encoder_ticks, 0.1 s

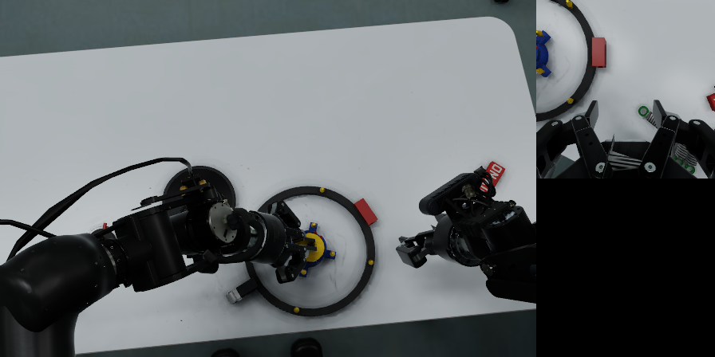R joints 100 -37 -62 106 -55 -1 -9, 323 -265 72, 30 15 -94, 42 -91 -1, 71. L joints -84 -1 29 -70 -86 7 20, 324 -74 65, -2 -59 -80, 100 -1 -2, 11. Camera 159 14 1044, 28 -4 -96, -13 -99 0
3184,1628,1341,3259,1425,2036,1950,71,1091,2040,2383,1253,1074,2132,2271,11

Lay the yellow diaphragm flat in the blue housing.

3184,1628,1341,3259,1425,2036,1950,72,1107,2039,2384,1268,1078,2123,2275,9
